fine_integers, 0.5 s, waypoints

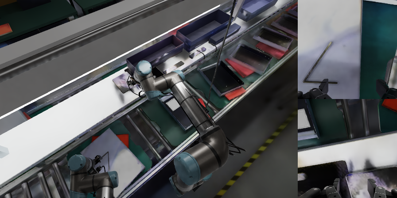R 654 -289 417, 42 -9 -90, 21 98 0, 55. L 439 226 163, 9 -2 -100, -15 99 -3, 87. Camera 99 38 1269, 41 -32 -86, -61 -79 0
65434,-28932,41703,2784,26884,-658,5529,43945,22626,16265,-2289,30426,-335,8738

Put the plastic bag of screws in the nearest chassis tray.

82891,-25141,39490,104,27004,-66,5514,45624,36832,14336,-15706,26975,-63,8727
